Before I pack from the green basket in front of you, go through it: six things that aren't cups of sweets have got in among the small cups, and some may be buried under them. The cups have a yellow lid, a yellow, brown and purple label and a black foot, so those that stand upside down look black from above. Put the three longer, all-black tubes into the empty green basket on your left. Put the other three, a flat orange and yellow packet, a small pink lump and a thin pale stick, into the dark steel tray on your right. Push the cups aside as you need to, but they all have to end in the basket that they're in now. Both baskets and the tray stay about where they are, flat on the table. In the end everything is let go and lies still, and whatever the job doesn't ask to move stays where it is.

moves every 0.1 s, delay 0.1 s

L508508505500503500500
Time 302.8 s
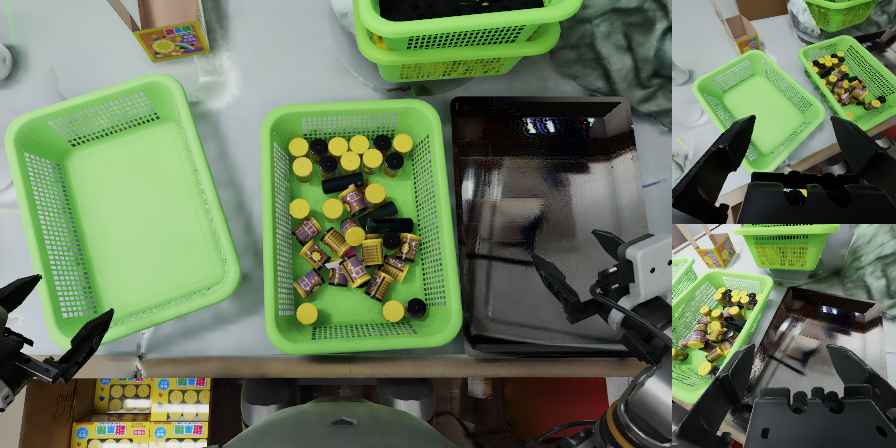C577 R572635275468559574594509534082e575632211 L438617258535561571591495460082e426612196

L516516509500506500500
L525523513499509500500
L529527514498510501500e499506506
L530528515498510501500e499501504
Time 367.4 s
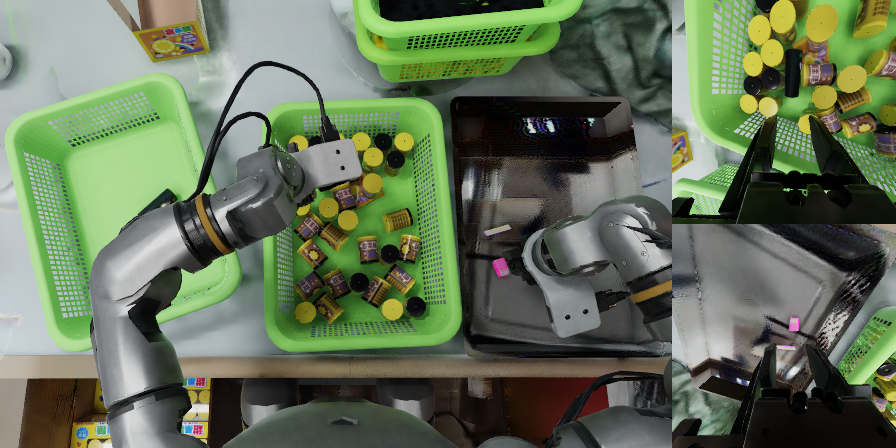C577 R570653271513599504404514475034e579591239 L494657300519595524529518406033e455610263

R500492499 L499502499
R500492500500500501500
R500492500
R499492500
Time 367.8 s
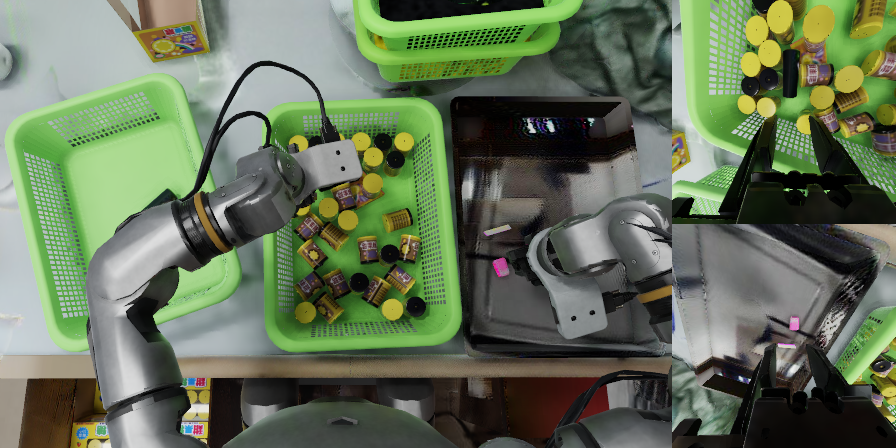C577 R570651270514599503404514474034e579590238 L494657299520595523529517406033e455609263

R498495501
R500498500e499494499
Re499494499
hold
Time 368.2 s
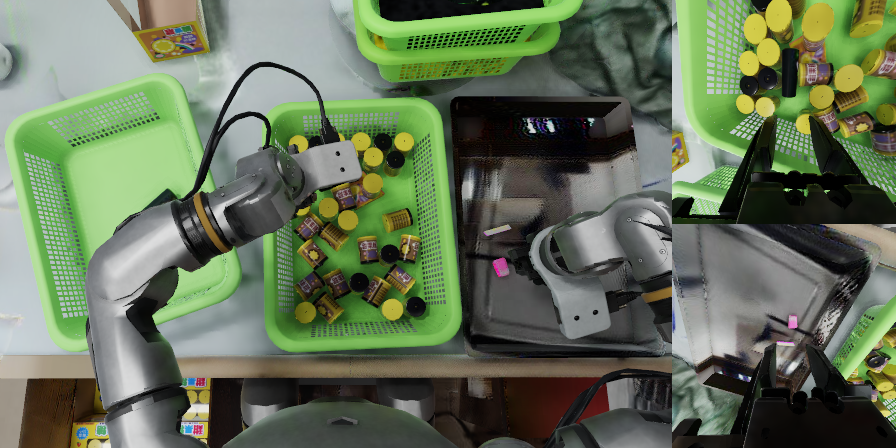C577 R569649271512599504404513475034e579589238 L494657299520595523529517406033e455609263

R502502497
hold
hold
hold
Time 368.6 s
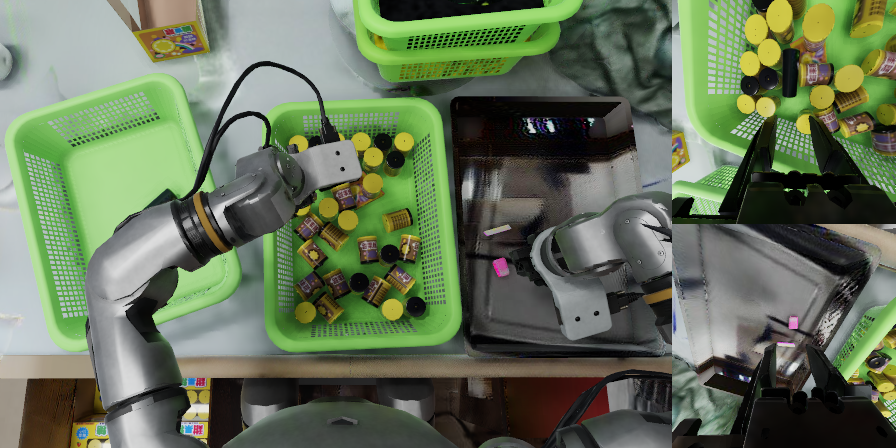C577 R570649270512599503404513475034e579588238 L494657299520595523530517406033e455609263

hold
L506504504497498501500
L511508509494495502500
L512515511492493503500
L509520512492492503500
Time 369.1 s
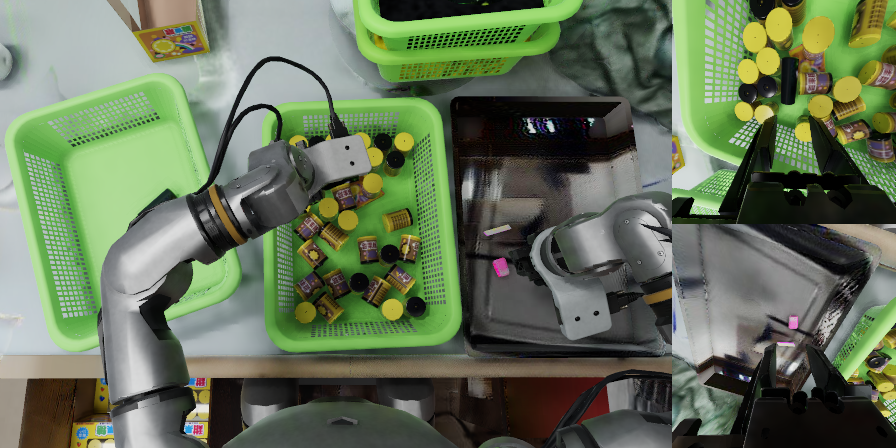C577 R570649270512599503404513475034e579588238 L497659300519596519532513406033e460609264

L503525509495495503500
L500528507499497502500
L499526503
L499522502
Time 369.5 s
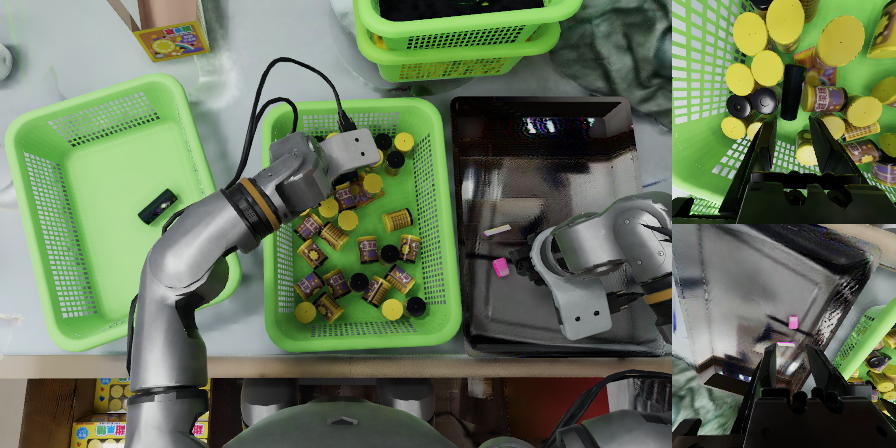C577 R570649270512599503404513475034e579588238 L500667303516598515537508407033e468611265

L500516501
L500515500
L499513498
L499512497
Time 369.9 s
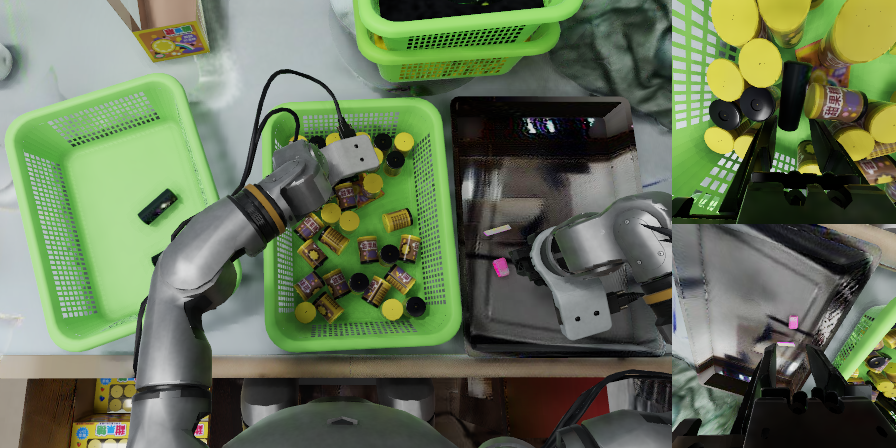C577 R570649270512599503404513475034e579588238 L500672303516597516538508408033e469615265

L500508497
L500505498
L501503499500501501467
L501503499500501501467
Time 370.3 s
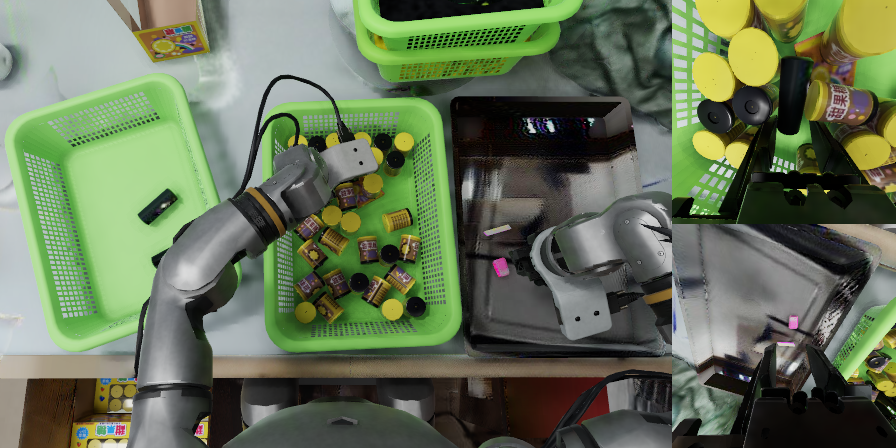C577 R570649270512599503404513475034e579588238 L499674303516597516538509408028e469616264

L500503498499501501479
L500503498499501501479
L500503498499501501479
L498494498
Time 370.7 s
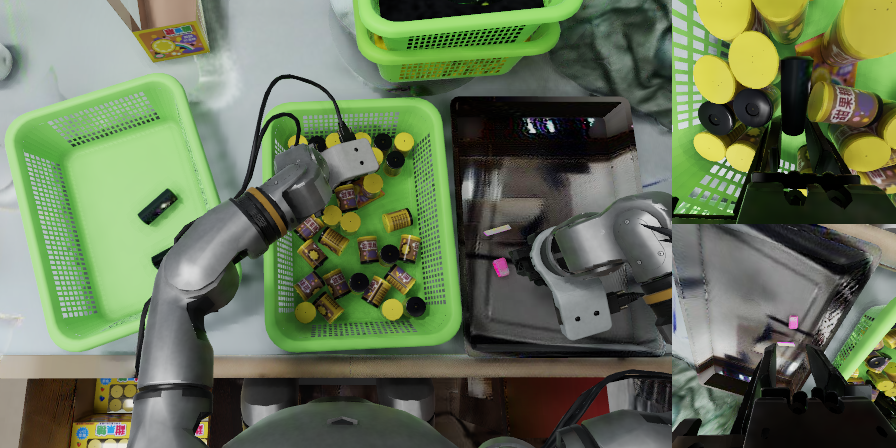C577 R570649270512599503404513475034e579588238 L500674303516597516538509408022e469616264

L498486497
L497472497
L498462499
L495460497499501498490
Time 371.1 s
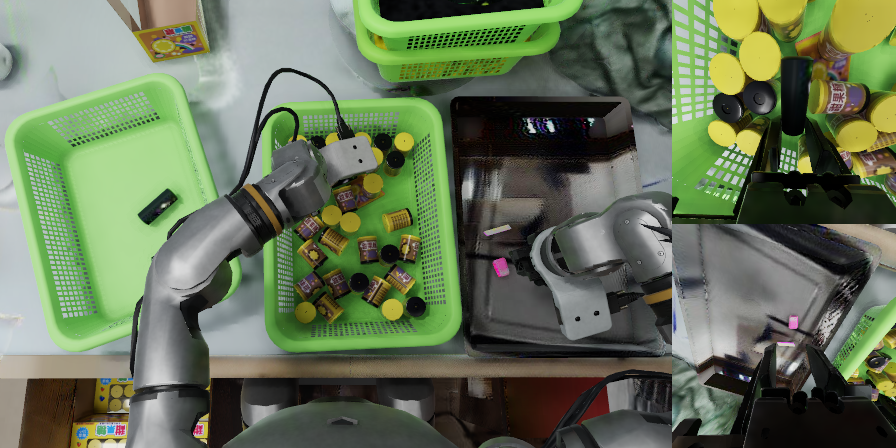C577 R570649270512599503404513475034e579588238 L498669303513598516536510407022e467613265

L490462496498501497490
L493476496498501497490
L501489496498501498490
L503496498
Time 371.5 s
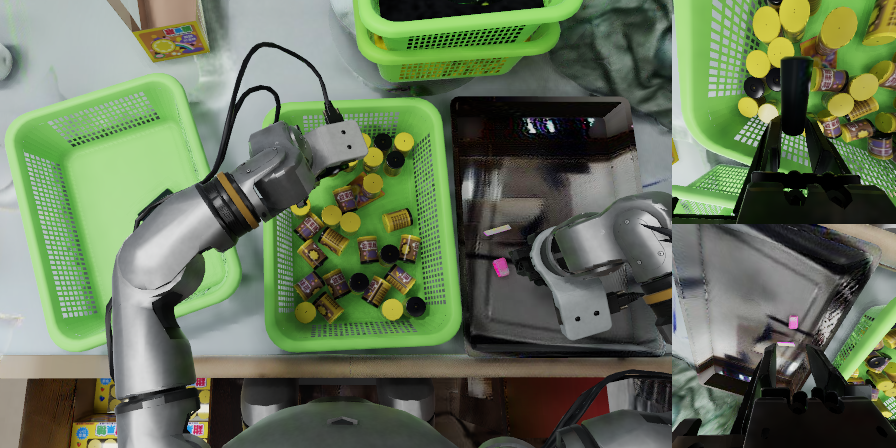C577 R570649270512599503404513475034e579588238 L495658303515598515536509407022e463606265

L502496500
L501496501
L501496501
L501497501
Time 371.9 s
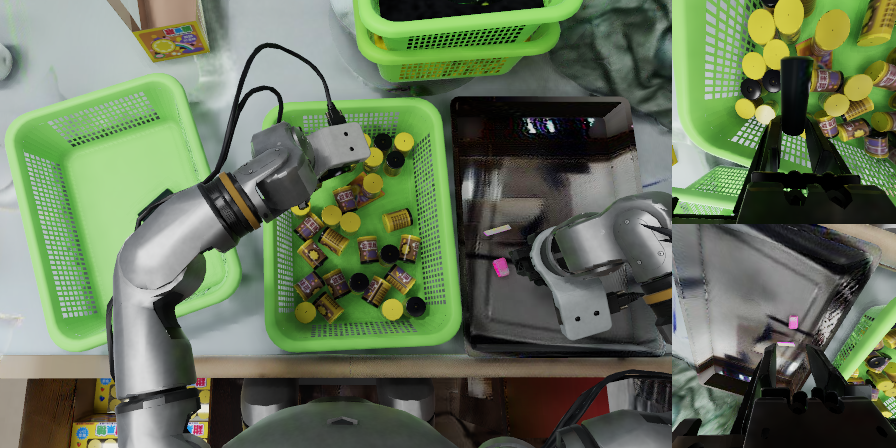C577 R570649270512599503404513475034e579588238 L495658302515598514535508407022e463606265

L501498501
hold
hold
hold
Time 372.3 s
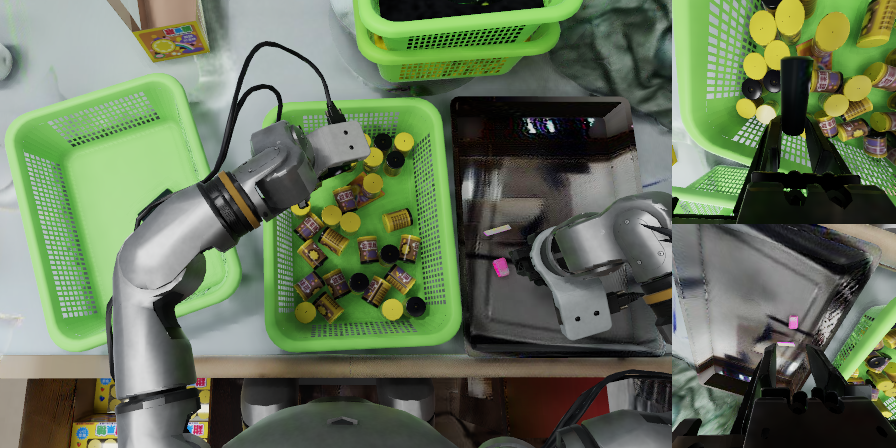C577 R570649270512599503404513475034e579588238 L495658302516598514536508407022e463605265

R489500508502501502495 L492490499500501499490
R479500515503502505495 L482481498
R468500521503503507492 L472477496499502499490
R465499522503505507493 L469480492497503499490
R463499523503505508500 L466482491497504499490
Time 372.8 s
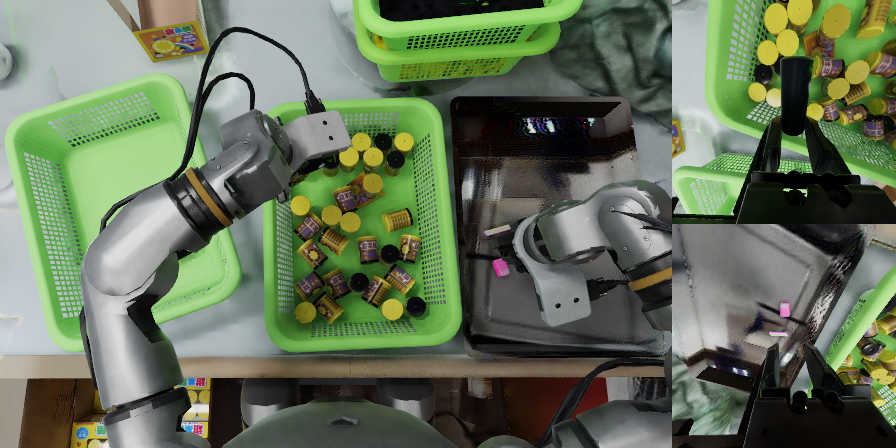C577 R563649276509599507403510476026e577588242 L488651302517597514536507407022e457601264

R476499515502505506500 L479489493498503500490
R476499515502505505494 L477496493498503500490
R471498517503505505495 L471499492498503500490
R463499521503505507500 L459497492498502500490
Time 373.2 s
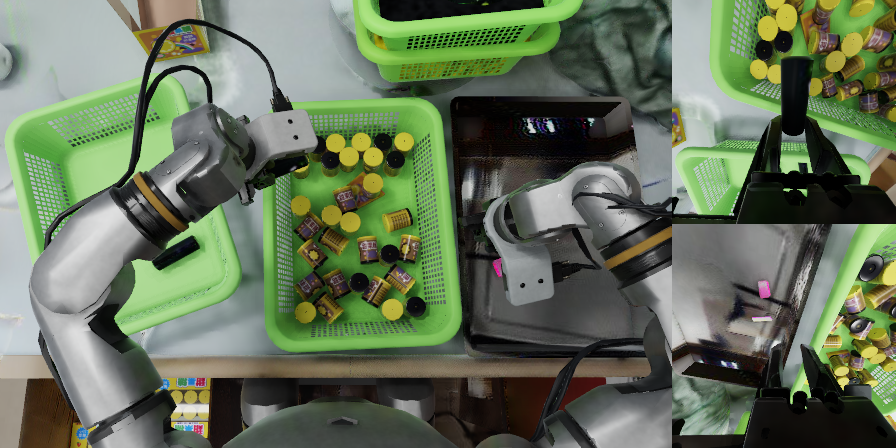C577 R553649281503599510402505481020e573589247 L479646300519598511534504406022e449597260

R474499516503504505500 L472500493499503501490
R475499516503505505495 L474502493499504501490
R470500518503505505495 L469504492499503501490
R462501521503505506494 L459505490498502501490
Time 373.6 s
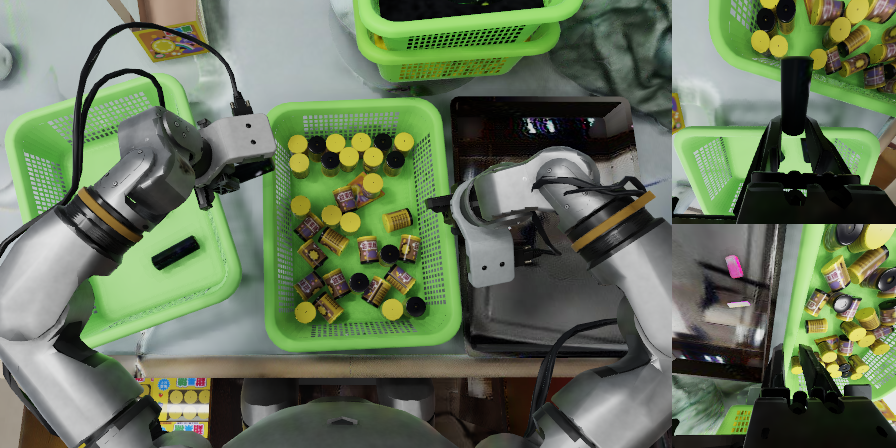C577 R543650287498599513401500484016e569590252 L468645297520597509532502405022e441596255

R474500516503505505500 L472505491498503501490
R474500516503505505495 L471506491498503501490
R470502517504505505500 L467508489
R462504520504506506500 L457508487
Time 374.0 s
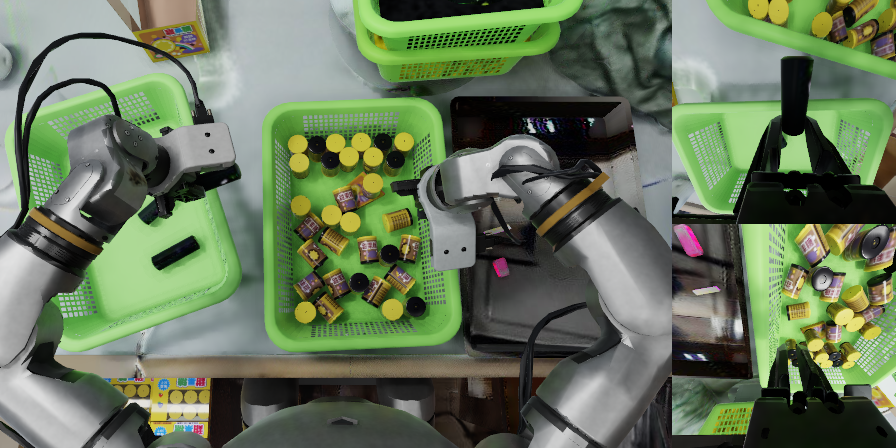C577 R533651292494599516401496489009e563591257 L457645294521597508530501405022e435595249

R474501516503505505500 L472507491
R473504515503505506500 L472509490498502501490
R470506516503506506500 L468513488498502501490
R461509519504506507500 L459515485498501502490
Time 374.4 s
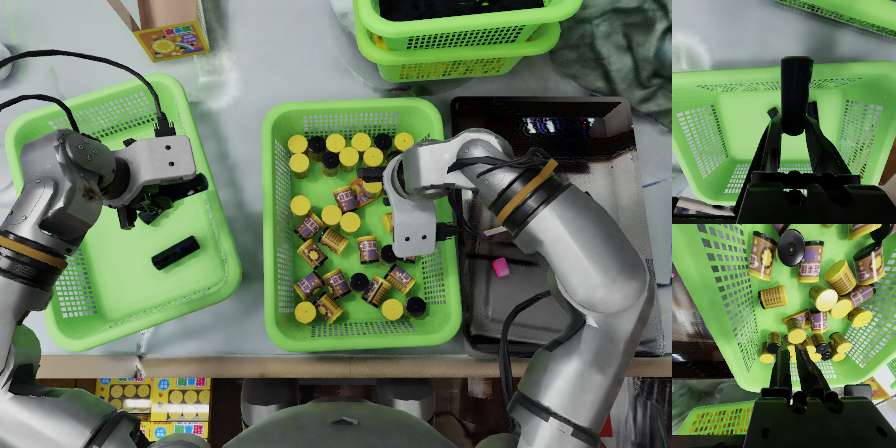C577 R522654297490598519401491493008e556594261 L446647291521597507529501404022e431596244

R474505516504505505500e483513507 L471512489
R480508514504504504500e486514504 L473515489498502502490
R483512513504504504500 L470520486498501502490
R478515514504504504500 L463523483498501502490
